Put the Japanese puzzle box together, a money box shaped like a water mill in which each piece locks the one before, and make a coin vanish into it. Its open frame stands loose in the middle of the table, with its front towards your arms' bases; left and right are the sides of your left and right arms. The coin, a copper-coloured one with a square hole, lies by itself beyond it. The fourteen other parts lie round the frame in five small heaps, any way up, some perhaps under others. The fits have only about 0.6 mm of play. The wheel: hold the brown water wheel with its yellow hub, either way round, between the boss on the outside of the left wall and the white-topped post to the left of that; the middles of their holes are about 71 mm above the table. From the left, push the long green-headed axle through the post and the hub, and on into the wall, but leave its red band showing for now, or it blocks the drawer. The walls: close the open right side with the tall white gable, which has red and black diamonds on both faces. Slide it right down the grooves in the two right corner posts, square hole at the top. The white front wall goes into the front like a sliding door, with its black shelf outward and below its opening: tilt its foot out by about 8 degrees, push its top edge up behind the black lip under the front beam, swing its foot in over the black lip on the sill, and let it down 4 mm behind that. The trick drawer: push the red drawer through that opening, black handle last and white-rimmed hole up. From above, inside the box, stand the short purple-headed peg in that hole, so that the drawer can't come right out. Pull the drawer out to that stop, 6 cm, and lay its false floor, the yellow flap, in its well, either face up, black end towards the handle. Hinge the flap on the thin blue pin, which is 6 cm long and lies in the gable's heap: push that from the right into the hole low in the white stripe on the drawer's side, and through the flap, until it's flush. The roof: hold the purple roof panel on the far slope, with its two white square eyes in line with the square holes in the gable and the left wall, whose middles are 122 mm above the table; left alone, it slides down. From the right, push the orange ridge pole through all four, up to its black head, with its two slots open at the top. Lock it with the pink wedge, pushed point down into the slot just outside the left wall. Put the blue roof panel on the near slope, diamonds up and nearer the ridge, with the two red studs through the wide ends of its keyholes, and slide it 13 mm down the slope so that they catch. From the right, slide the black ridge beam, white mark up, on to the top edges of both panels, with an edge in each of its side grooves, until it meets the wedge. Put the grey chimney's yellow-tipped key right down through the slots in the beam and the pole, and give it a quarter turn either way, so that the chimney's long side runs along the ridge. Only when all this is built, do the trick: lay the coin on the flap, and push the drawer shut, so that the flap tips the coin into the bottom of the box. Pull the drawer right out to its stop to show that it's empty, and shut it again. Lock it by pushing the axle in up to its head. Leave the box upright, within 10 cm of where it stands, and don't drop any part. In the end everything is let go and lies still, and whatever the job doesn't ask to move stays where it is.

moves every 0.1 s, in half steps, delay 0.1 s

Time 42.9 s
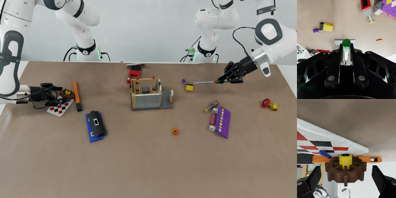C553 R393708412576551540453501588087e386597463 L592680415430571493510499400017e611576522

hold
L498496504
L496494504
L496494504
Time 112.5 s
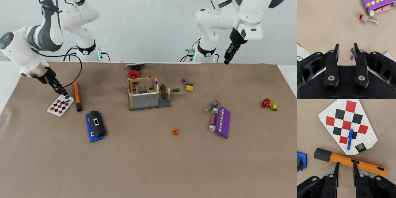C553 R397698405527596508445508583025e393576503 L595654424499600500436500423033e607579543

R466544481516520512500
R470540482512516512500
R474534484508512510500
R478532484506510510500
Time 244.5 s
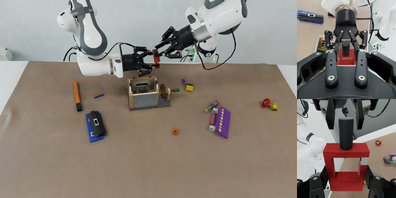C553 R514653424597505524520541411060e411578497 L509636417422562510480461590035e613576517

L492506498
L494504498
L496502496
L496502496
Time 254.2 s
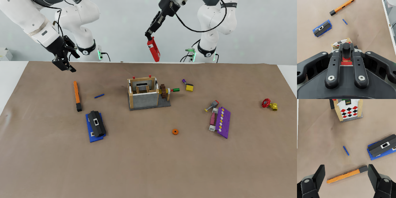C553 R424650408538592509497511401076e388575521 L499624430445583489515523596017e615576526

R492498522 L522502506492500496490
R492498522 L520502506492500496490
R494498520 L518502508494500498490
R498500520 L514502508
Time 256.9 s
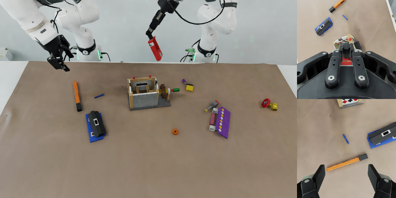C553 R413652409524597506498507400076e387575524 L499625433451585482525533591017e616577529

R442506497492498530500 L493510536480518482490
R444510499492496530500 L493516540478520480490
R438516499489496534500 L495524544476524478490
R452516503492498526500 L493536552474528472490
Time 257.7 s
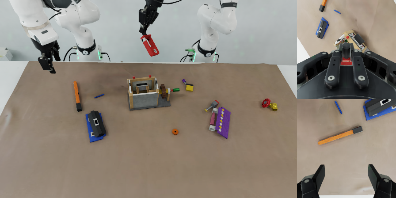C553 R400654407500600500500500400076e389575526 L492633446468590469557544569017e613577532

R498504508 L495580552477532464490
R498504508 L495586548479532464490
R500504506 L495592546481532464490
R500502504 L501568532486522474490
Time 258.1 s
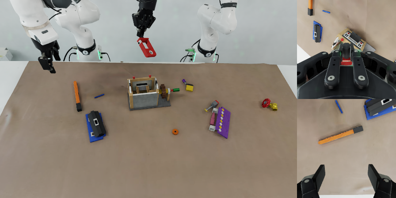C553 R400654407499600500500500400076e388575527 L490644453480591463575539553017e610576532

L502570530488520474490
L502574528486522472490
L504568526488520476490
L502580528488520474490
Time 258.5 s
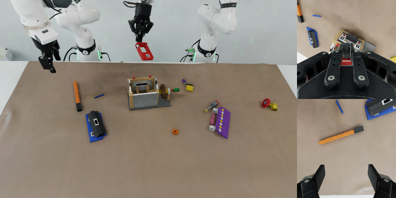C553 R400654408500600500500500400076e388575528 L488654456487590459585531542017e605576530

L504586524488522472490
L504584522490520474490
L504590522490520474490
L504594518490520474490
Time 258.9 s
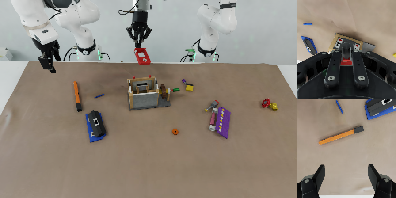C553 R400654408500600500500500400076e388575528 L487666459495589456593521531017e600576526

L504598518490520474490
L504602516492518474490
L504600514492514476490
L504590510494512480490
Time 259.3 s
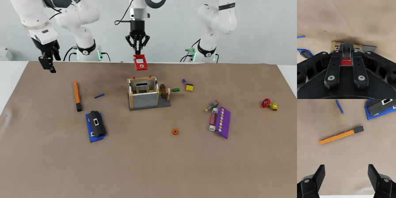C553 R400654408500600500500500400076e388575528 L487680462502588452598508519017e592576521

L506564506494506486490
L506548498496504490490
L506536490496502494490
L504530486494502496490
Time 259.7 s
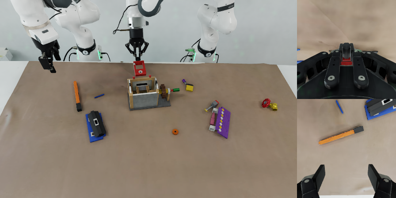C553 R400654408500600500500500400076e388575528 L487690462507587452599500515017e586577517

L504524488
L504522488
L504520488
L504518486
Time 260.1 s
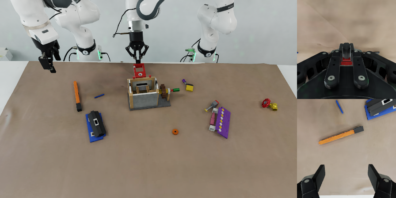C553 R400654408500600500500500400076e388575528 L487694461508587451599499513017e584578515

L504518484
L506518484
L506518484
L506514488
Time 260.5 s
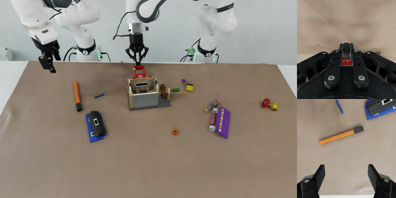C553 R400654408500600500500500400076e388575528 L488696459508587450599499513017e583578514

L506508492
L504504494
L504502496
L504502496
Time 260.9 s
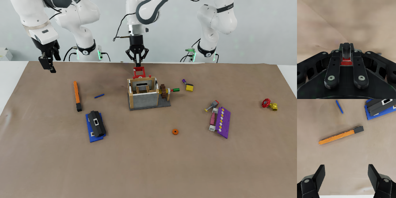C553 R400654408500600500500500400076e388575528 L488697458508587451599499513017e583579513

L504502496
L506502496
L506502498
L506502500
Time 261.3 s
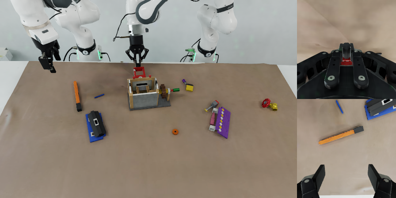C553 R400654408500600499500499400076e388575528 L488697458507586450599500514017e582579513

L506502500
L506502502
L504502502
hold
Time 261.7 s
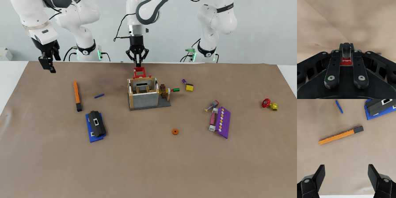C553 R400654408499600500500500400076e388575527 L488697458507586450599500515017e583579513

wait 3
L502498496
L502500490
L502500490
L502500492
L500500496
hold
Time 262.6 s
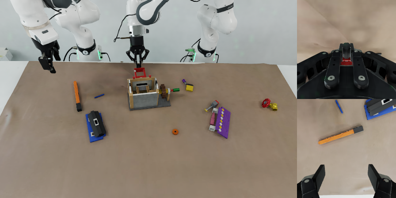C553 R400654408499600500500500400076e388575527 L488697457507586449599500515017e583579513

L500500492
L502498488
L502498490
L500500492
hold
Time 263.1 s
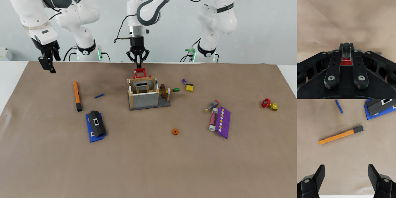C553 R400654408499600500500500400076e388575527 L489697455507586449599501515017e583579512

hold
L498500496
L500498490
L500500490
L498500492
L498500496
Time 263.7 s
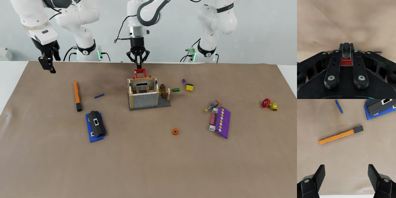C553 R400654408499600500500500400076e388575527 L489697454507586449599501515017e583579512

hold
hold
hold
L498500496
L498500492
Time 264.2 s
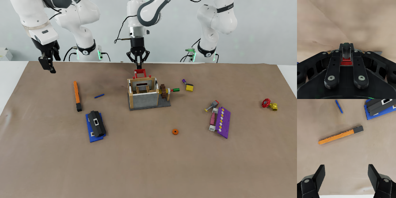C553 R400654408499600500500500400076e388575527 L489697454507586449599500515017e583579512

L498498486
L498498484
L498500480
L496500480
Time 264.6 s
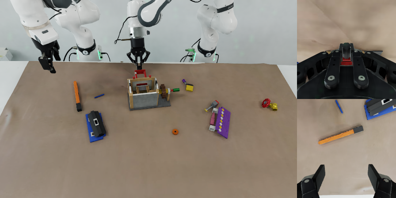C553 R400654408499600500500500400076e388575527 L490697452507586449599500514017e583579512

L496500480
L496500480
L498500478
L498500478
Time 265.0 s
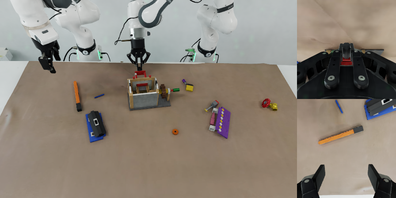C553 R400654408499600500500500400076e388575527 L490697450507586449599500514017e583579511

L498500476
L498500476
L498500476
L496502476
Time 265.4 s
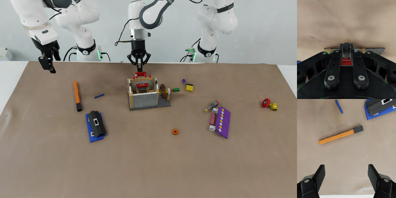C553 R400654408499600500500500400076e388575527 L490697448506586449599500514017e583579511

L498502474
L496502476
L496500476
L496500474
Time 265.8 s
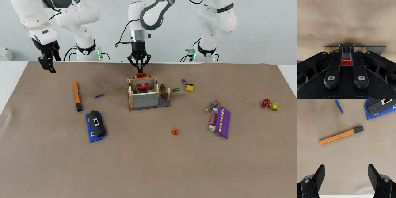C553 R400654408499600500500500400076e388575527 L491697445507586449599500514017e583579510

L496500476
L496502476
L496502474
L496502476
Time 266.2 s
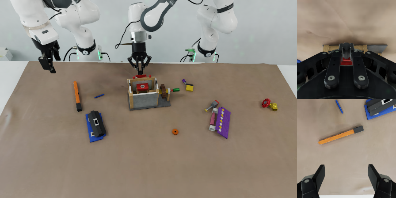C553 R400654408499600500500500400076e388575527 L491697443507586449599500514017e583579509

L496502476
L496502474
L498502474
L498502470
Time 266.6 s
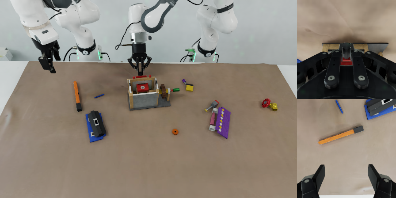C553 R400654408499600500500500400076e388575527 L491697441507586449599501514017e582579508

L499502468
L499502468
L501502466
L501502464
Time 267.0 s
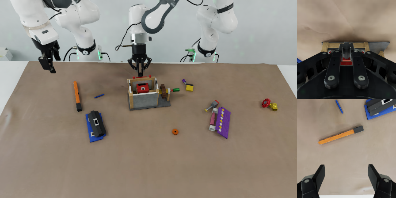C553 R400654408499600500500500400076e388575527 L491697439506586449599501514017e582579508

L501502466
L500502472
L498502478
L498502484
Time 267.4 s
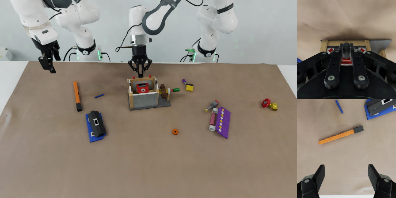C553 R400654408499600500500500400076e388575527 L492697436506586450599501514017e582580507

L498502486
L498502486
L498502486
L498502488
L498502492
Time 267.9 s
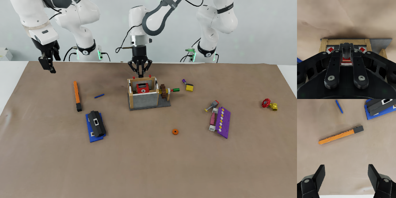C553 R400654408499600500500500400076e388575527 L492697435507586449599501514017e582580506

hold
L498502504
L498502506
L498502506
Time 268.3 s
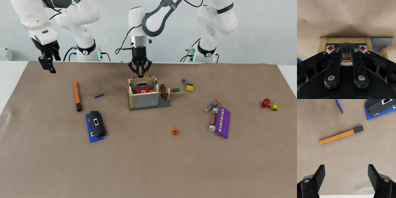C553 R400654408499600500500500400076e388575527 L492697434507586449599500515017e581580506

L498502506
L498500502
L498500498
R526494508494490498460 L498500498500500500516
R552488515488478496460 L498500498500500500516
R578484523482466496460 L498500500500500500516
R598488532478460494477 L498500500500500500508
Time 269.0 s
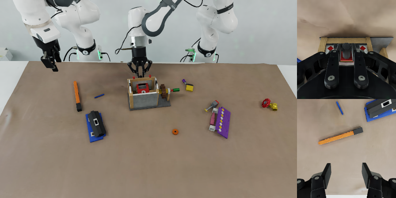C553 R403652408499600498505498400049e388575529 L492698434508586450599500515029e581580505

R586496529480464494493 L498496498
R586502531478464494500 L498478508
R588504531478464494500 L498462518
R582508527480466494500 L500456524
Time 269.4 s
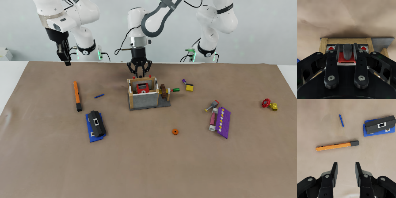C553 R416649412502599488523488403034e385577536 L491697433508586449599500514033e581580505

R588510531478466496500 L508446530500498502500
R592510531478464498500 L515438534502494504500
R588510529478466498500 L521436532504492504500
R590512531478464500500 L540432527506484510500
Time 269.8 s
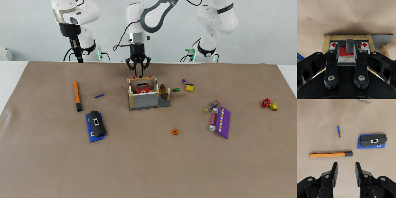C553 R429649416506598480537479410034e382579541 L490691435508586449599500515033e583579508

R592514531478464500500 L556430519506476514500
R590516531478466502500 L568432515508474516500
R590518531476466502500 L582434509508470518500
R592518531476466504500 L590436507508468518500
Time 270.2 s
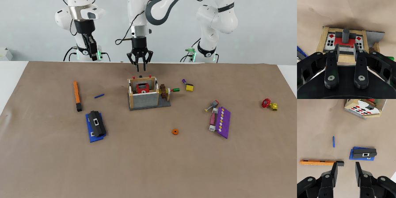C553 R443650419509596473551472419034e379580543 L494682436508588453596506527033e589577514

R592520531476466504500 L594440507508468520500
R592520531476466504500 L594442507510468520500
R592522531476466504500 L596446510510468520500
R593524533476466504500 L596448510510468518500
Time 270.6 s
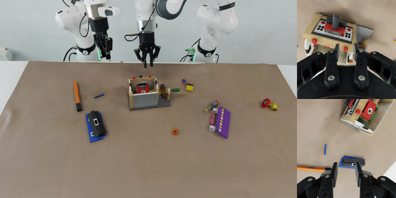C553 R457652423512593464563465431034e379581543 L504673434508590458590512542033e596576520

R566520525482474504500 L574464511506476514500
R568522525482476504500 L574468513506476514500
R574524523480476504500 L576470513508474516500
R590528525478474506500 L584466511510470518500
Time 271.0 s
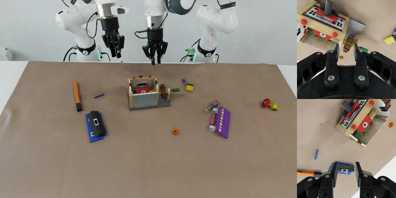C553 R467654427514590458572461443034e379580543 L513668433508592461583515553033e602576526

R574528521484480504500 L570472511508476516500
R580534521486480504500 L574472513506474516500
R586538519486478504500 L576472515508472516500
R598542522482476506500 L586470513508466518500
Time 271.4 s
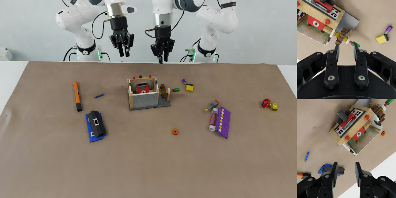C553 R476656430516586451579459454034e382580543 L522663431508593465576517563033e607576530

R580538519488480504500 L568478513506472516500
R582542521488480504500 L570478515506472516500
R584542519486480506500 L574480517508470518500
R596544521482478506500 L582478515508466518500
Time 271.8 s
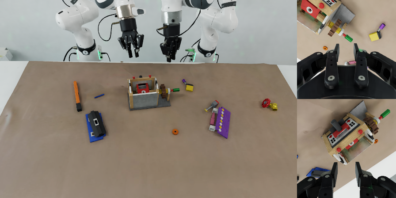C553 R487660434518583447585459466034e387578540 L531659430508595469566518573033e611577533

R576538515486482504500 L566484515506472516500
R580540511488482504500 L568484517506470516500
R584538509486480506500 L570486517508468518500
R598542514482478508500 L578486515508464518500
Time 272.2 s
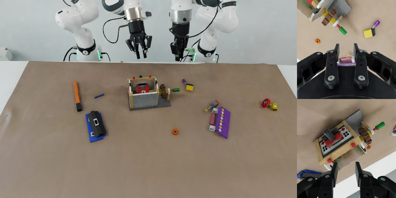C553 R496664437519578441589461477034e393577538 L540656429508596473555518581033e614578537

R584536511488482504500 L562488517506472516500
R588542513490482504500 L562490517506472516500
R592544513490480506500 L564492519506468516500
R602550520486478508500 L574490517508464518500
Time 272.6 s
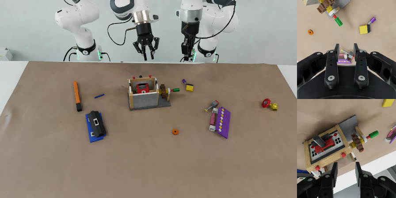C553 R504668439520574436592464487034e401576536 L548654427508597476545518588033e616578539

R584542517492482504500 L558494519506472516500
R586546517494482504500 L558494519506472516500
R588548515490482508500 L560496519506468516500
R596556519486480510500 L568496517508464516500
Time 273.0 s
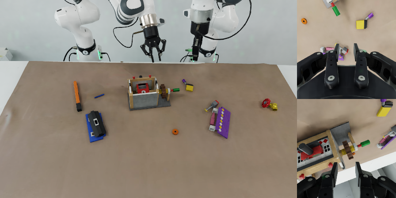C553 R514674442523570432595468498034e408575531 L558652426507598480532517593033e617579541

R582548519494484506500 L552498517506472514500
R586554521496484506500 L552496517506472514500
R588558519492482508500 L552496517506468514500
R594566523488480510500 L560496515508464516500
